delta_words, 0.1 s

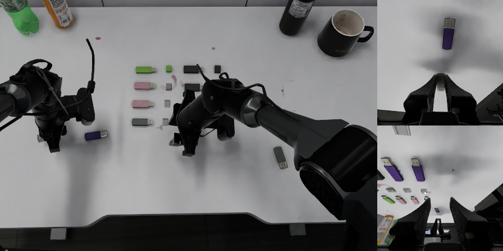R -14 794 296, -42 91 0, 0 0 -100, 42. L -291 812 302, -17 98 -6, 26 -1 -97, 18. Camera 852, 2 93 37, 100 -2 0

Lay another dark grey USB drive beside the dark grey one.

R right 0 open 1 L right 10 up 17 away 2 tipaway 3 ccw 8 tipright 1 close 13
